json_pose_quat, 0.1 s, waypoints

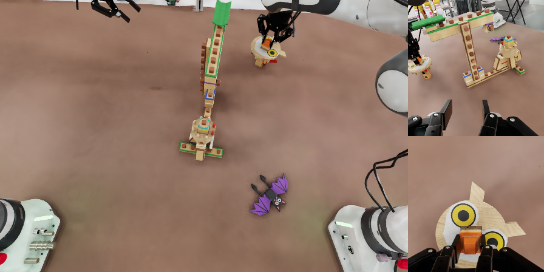R 669 -260 126, 0 1 -100, -52 -85 -1, 31. L 615 222 277, -40 -75 -52, -82 55 -16, 46. Camera 5 1 790, 37 -2 -93, 2 -100 3
{"right": {"position": [0.669, -0.260, 0.126], "rotation": [0.005, -0.962, 0.272, 0.003], "gripper": 0.031}, "left": {"position": [0.615, 0.222, 0.277], "rotation": [0.392, 0.375, -0.788, 0.290], "gripper": 0.046}}

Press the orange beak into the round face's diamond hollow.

{"right": {"position": [0.675, -0.260, 0.124], "rotation": [0.001, -0.962, 0.273, 0.002], "gripper": 0.000}, "left": {"position": [0.615, 0.222, 0.276], "rotation": [0.392, 0.372, -0.790, 0.289]}}
